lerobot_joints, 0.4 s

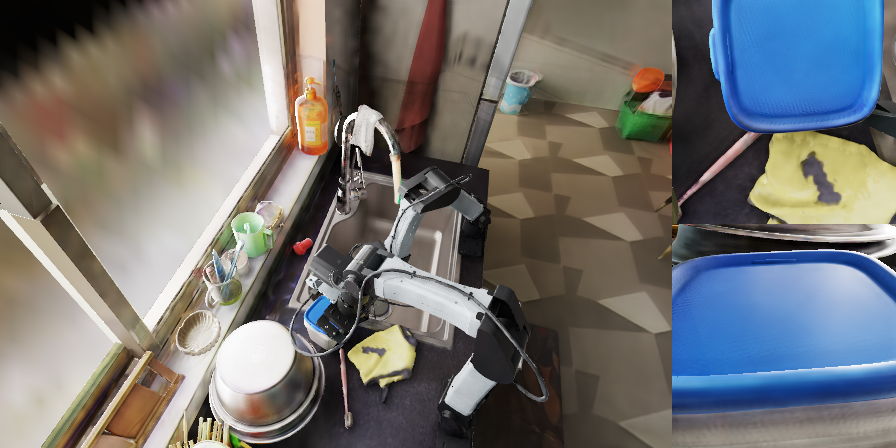R joints 47 135 58 70 -21 -3, 333 139 51, 37 92 -12, 93 -38 0, 90. L joints -17 88 78 -70 3 4, 290 201 165, 16 -10 -98, -37 -93 3, 98. Camera 184 642 982, 19 -65 -74, -96 -28 0
{"right_j1.pos": 46.7, "right_j2.pos": 135.1, "right_j3.pos": 57.8, "right_j4.pos": 70.2, "right_j5.pos": -21.2, "right_j6.pos": -2.5, "right_grip.pos": 91, "left_j1.pos": -17.1, "left_j2.pos": 87.9, "left_j3.pos": 78.2, "left_j4.pos": -69.6, "left_j5.pos": 2.8, "left_j6.pos": 4.2, "left_grip.pos": 99}

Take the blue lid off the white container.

{"right_j1.pos": 46.8, "right_j2.pos": 134.5, "right_j3.pos": 57.8, "right_j4.pos": 68.3, "right_j5.pos": -20.6, "right_j6.pos": -2.5, "right_grip.pos": 50, "left_j1.pos": -19.6, "left_j2.pos": 90.8, "left_j3.pos": 82.7, "left_j4.pos": -68.7, "left_j5.pos": 1.0, "left_j6.pos": 2.5, "left_grip.pos": 100}
